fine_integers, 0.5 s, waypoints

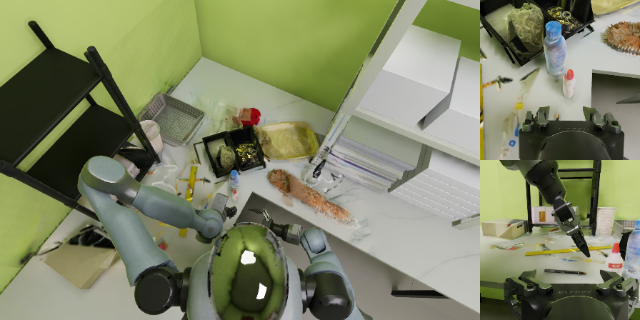R 266 -13 70, 29 93 -20, 95 -30 0, 103. L 336 59 79, 48 -18 -86, -36 -93 -1, 58. Camera -4 18 1211, 44 -1 -90, 1 -100 1
26633,-1255,7011,-16012,-11760,-13013,10320,33573,5890,7909,28978,-5515,7974,5782

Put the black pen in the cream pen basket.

26617,-1242,6949,-15998,-11763,-13005,10320,25714,11813,5909,29950,-6650,3772,2970
